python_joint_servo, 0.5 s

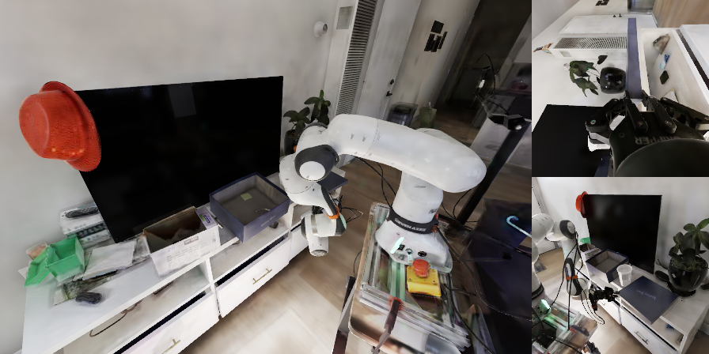R joints 19 79 -12 -120 -97 94 110, 363 -261 31, 38 -92 8, 2 -8 -100, 29. Camera 147 682 742, 42 -74 -53, -86 -51 3
arm.servo_j([0.340, 1.378, -0.212, -2.086, -1.699, 1.636, 1.918])
arm.gripper.move(0.029)

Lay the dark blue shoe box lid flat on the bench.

arm.servo_j([0.324, 1.409, -0.200, -2.049, -1.681, 1.636, 1.893])
arm.gripper.move(0.000)
